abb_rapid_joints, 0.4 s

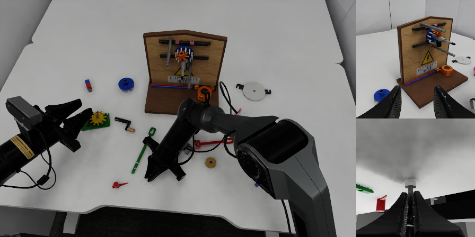R joints 38 134 -85 47 65 51, 218 52 26, -53 47 -71, -67 -74 1, 4. L joints 8 71 -13 51 -56 -27, 296 204 219, 82 -54 -17, -55 -84 0, 31. Camera 16 -43 702, 50 5 -87, 10 -99 0
T_ROB_R: MoveAbsJ [37.9,134.3,-85.2,47.4,65.3,50.9], vmax, fine, tool0;
T_ROB_R: g_MoveTo 4.2;
T_ROB_L: MoveAbsJ [8.0,71.4,-13.0,50.8,-55.8,-26.5], vmax, fine, tool0;
T_ROB_L: g_MoveTo 31.0;

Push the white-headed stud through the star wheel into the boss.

T_ROB_R: g_MoveTo 21.3;
T_ROB_L: g_MoveTo 31.8;
